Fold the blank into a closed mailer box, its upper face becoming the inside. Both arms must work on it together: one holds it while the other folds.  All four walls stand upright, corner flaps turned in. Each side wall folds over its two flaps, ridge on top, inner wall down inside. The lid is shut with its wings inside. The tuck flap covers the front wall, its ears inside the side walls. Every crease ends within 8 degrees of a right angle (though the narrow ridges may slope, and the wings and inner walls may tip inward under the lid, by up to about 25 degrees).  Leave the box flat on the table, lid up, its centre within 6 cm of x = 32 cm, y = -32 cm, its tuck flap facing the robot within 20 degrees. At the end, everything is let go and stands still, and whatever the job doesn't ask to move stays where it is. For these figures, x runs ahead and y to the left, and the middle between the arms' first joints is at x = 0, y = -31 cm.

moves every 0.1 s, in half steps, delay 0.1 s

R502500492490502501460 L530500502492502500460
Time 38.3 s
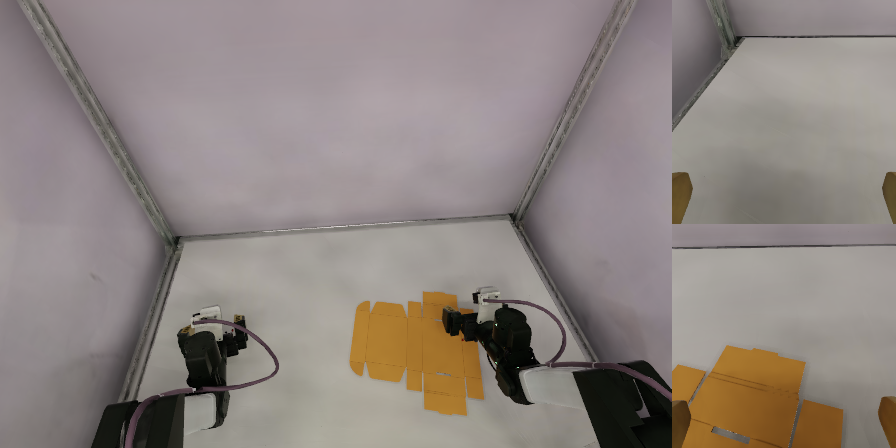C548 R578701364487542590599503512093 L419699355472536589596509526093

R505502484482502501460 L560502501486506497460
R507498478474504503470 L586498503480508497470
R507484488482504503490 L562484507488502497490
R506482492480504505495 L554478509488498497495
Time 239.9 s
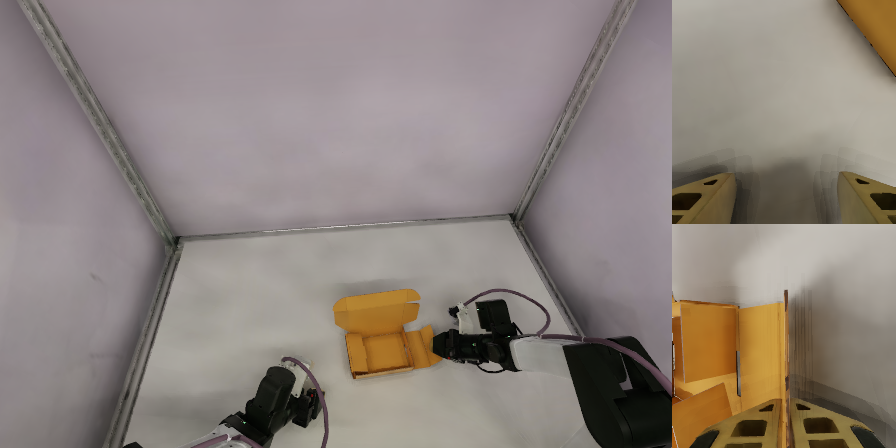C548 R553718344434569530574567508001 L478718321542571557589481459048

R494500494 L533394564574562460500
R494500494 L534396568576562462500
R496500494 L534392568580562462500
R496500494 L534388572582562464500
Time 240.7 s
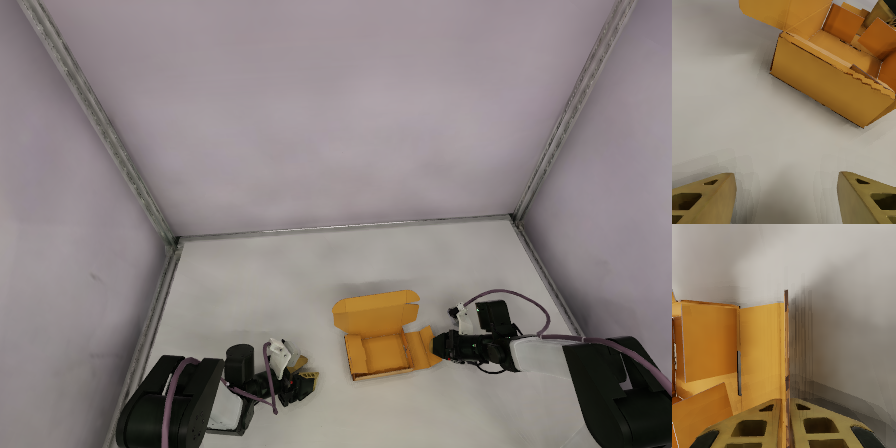C548 R553718343433568530573568509001 L480715332583536542553470421048

L509416553578554474500
L505422550569542480500
L502430542561530487500
L500436536552520493500
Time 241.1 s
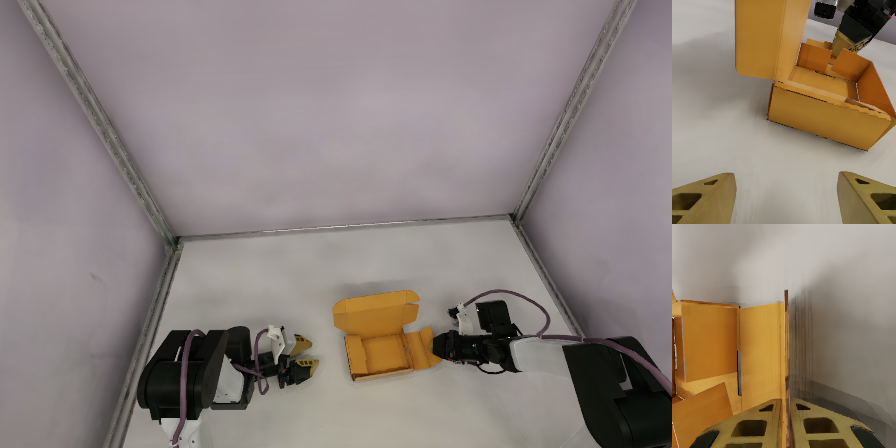C548 R553718343433568530573568509001 L482712339594519529533478408048

L498444536546514494500
L494452538540510496500
L494456538538508496500
L492456538536506498500
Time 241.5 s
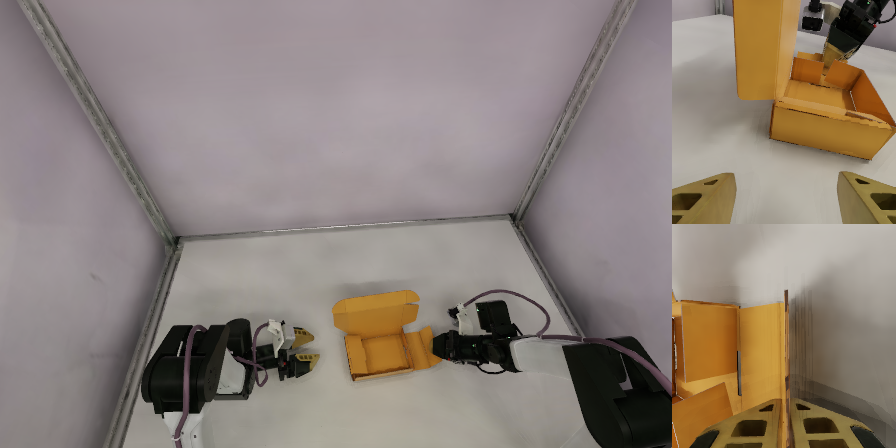C548 R553718343433568530573568509001 L482710342596514524527483405048

L492458538534506498500
L492460532534504498500
L493462526532502500500
L493464520530502500500
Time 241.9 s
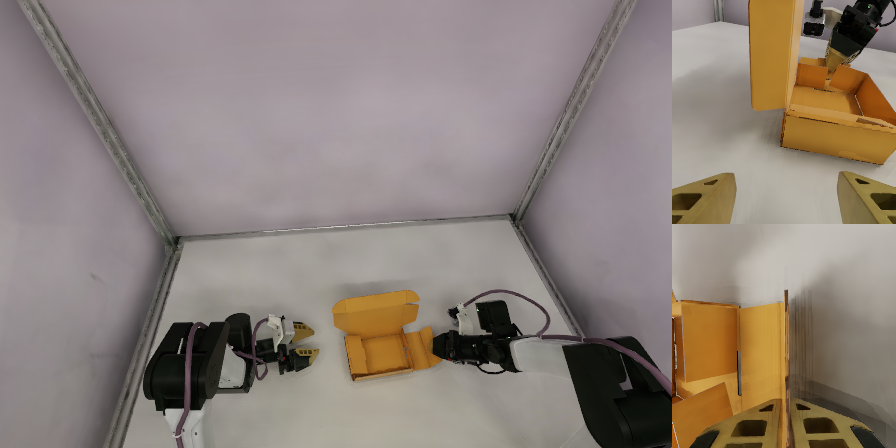C548 R553718343433568530573568509001 L482709345596513523525485404048

L493460520532502500500
L493460520532502500500
L493460520532502500500
L495462520530502500500
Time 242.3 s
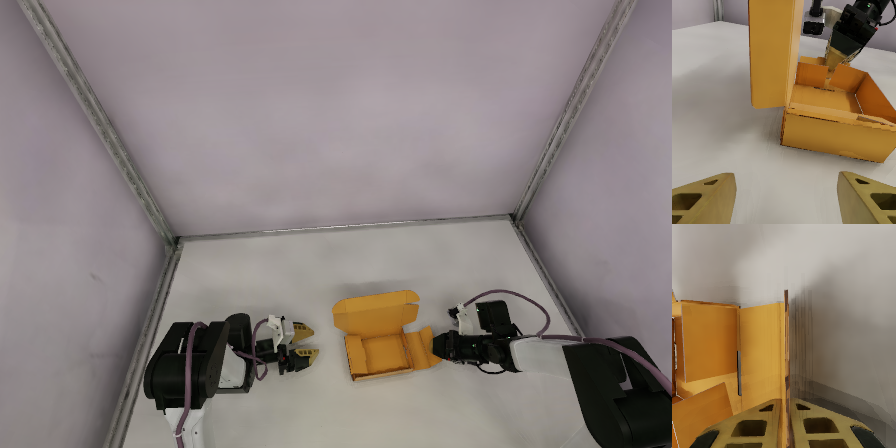C548 R553718343433568530573568509001 L482709345596513523525485404048

L497464518528502500500
L499470512522502499500
L500478508516500499500
L500484504510500501500
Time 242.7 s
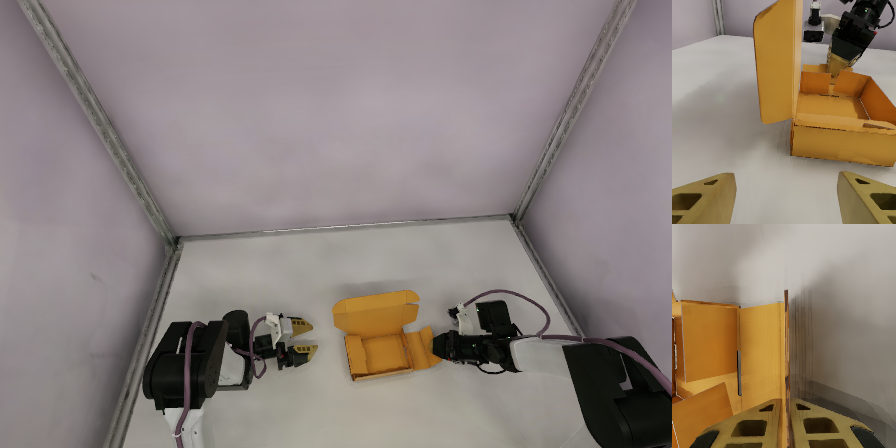C548 R553718343433568530573568509001 L481706347597510523524494403048

L498490504
L500494502
L500494502
hold
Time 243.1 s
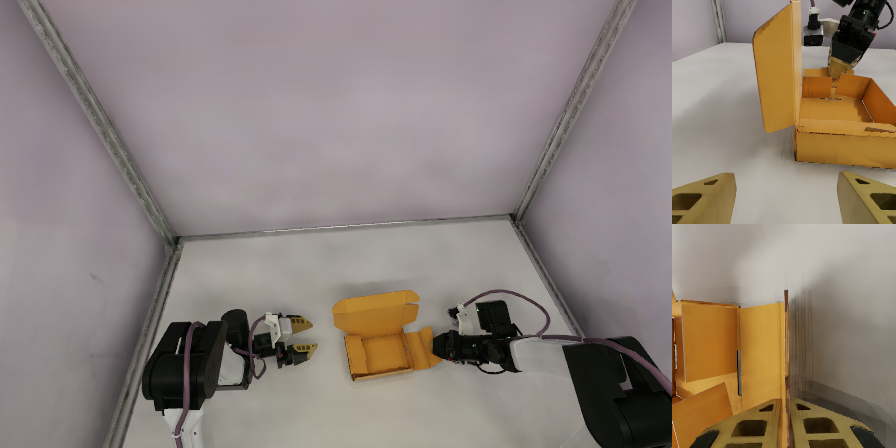C548 R553718343433568530573568509001 L481705347597509523524498403048

hold
hold
L500504500
L500504500
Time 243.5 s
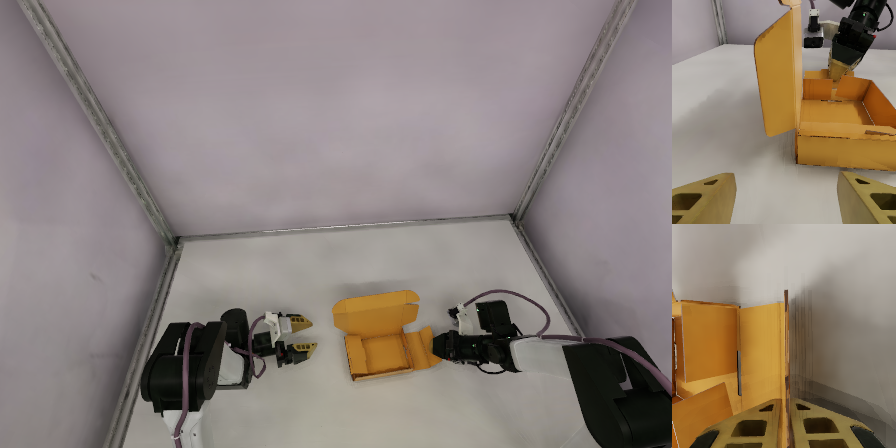C548 R553718343433568530573568509001 L481704347597509523524499403048

hold
hold
hold
hold
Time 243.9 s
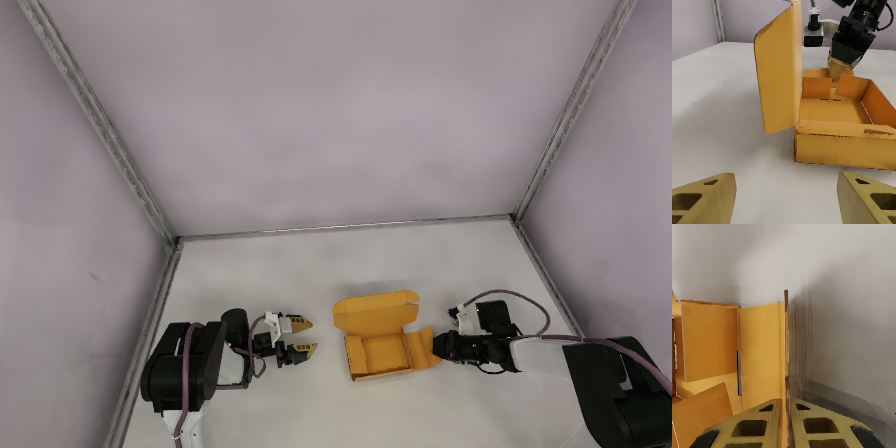C548 R553718343433568530573568509001 L481704347597510523524497403048

hold
L506496472500496502484
L513490443498492502484
L513494443498492502491
